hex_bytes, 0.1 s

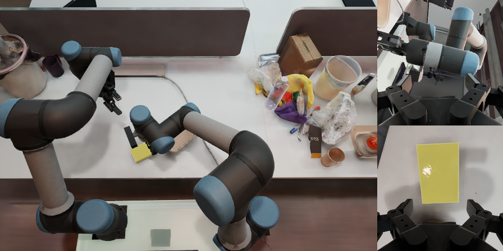R -176 1140 458, 0 100 0, -42 0 91, 85. L -284 946 548, 71 0 -70, 18 -97 18, 85. Camera 1206, 0 90 44, 100 0 0

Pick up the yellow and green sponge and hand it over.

800800800800800800003800800800800800800000
